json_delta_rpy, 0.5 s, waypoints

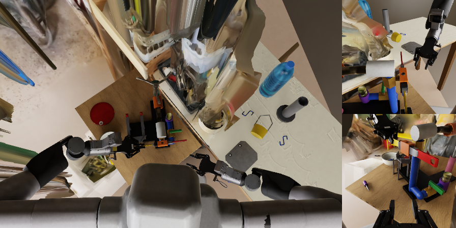R 202 -87 71, 34 91 -26, 94 -35 0, 31. L 247 117 129, 14 -87 -48, -99 -16 -1, 4. Camera 46 10 1223, 30 -1 -95, 3 -100 1

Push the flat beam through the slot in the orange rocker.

{"right": {"position": {"x": 0.2, "y": -0.2, "z": -0.1}, "grip": 0.45}, "left": {"position": {"x": 0.8, "y": -2.2, "z": 0.7}, "rotation": {"roll": -0.3, "pitch": 0.2, "yaw": 0.1}, "grip": 0.34}}
